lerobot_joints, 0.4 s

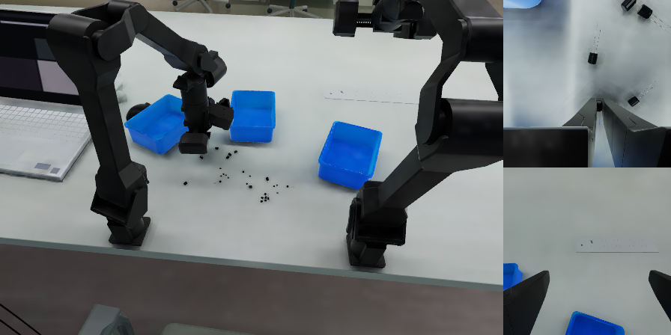R joints 0 70 74 -45 1 0, 351 -232 281, 76 -2 -65, -1 -100 1, 86. L joints -19 97 55 -47 0 66, 259 141 13, 1 0 -100, -100 -8 -1, 4. Camera -341 -42 557, 70 6 -71, 10 -100 1
{"right_j1.pos": 0.0, "right_j2.pos": 69.7, "right_j3.pos": 74.2, "right_j4.pos": -45.0, "right_j5.pos": 0.9, "right_j6.pos": -0.2, "right_grip.pos": 100, "left_j1.pos": -19.3, "left_j2.pos": 97.3, "left_j3.pos": 54.6, "left_j4.pos": -47.1, "left_j5.pos": -0.2, "left_j6.pos": 66.3, "left_grip.pos": 4}

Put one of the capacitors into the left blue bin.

{"right_j1.pos": 0.0, "right_j2.pos": 69.7, "right_j3.pos": 74.2, "right_j4.pos": -45.0, "right_j5.pos": 0.9, "right_j6.pos": -0.2, "right_grip.pos": 100, "left_j1.pos": -19.2, "left_j2.pos": 94.8, "left_j3.pos": 58.0, "left_j4.pos": -53.4, "left_j5.pos": -0.1, "left_j6.pos": 66.4, "left_grip.pos": 0}
